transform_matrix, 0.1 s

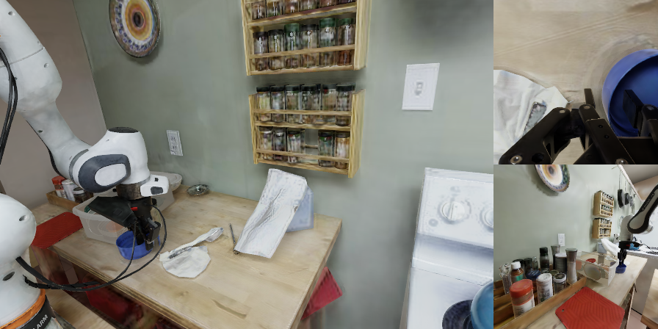R 324 54 46, 0 11 -99, 1 99 11, 35. Camera -72 -591 524, 78 52 -35, 52 -85 -8
matrix: -1.000 0.007 -0.001 0.324 0.007 0.994 0.107 0.054 0.002 0.107 -0.994 0.046; gripper: 0.035

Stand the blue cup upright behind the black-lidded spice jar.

matrix: -1.000 0.006 -0.005 0.328 0.006 0.994 0.107 0.055 0.005 0.107 -0.994 0.041; gripper: 0.036
